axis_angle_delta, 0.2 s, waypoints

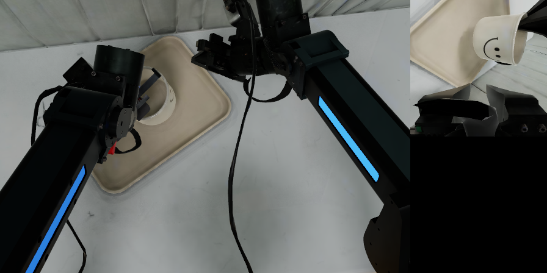R 576 -18 118, 31 71 -64, -1 67 74, 26. L 504 122 104, 38 5 -92, -59 78 -20, 5. Camera 260 9 759, 27 -3 -96, -11 -99 0

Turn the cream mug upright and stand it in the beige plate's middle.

right position: 0.3 -0.6 -1.2; rotation: -0.77 -0.64 0.00 6.3; gripper: 2.7
left position: -0.1 1.0 -0.7; rotation: 0.58 0.73 0.36 8.2; gripper: 0.0
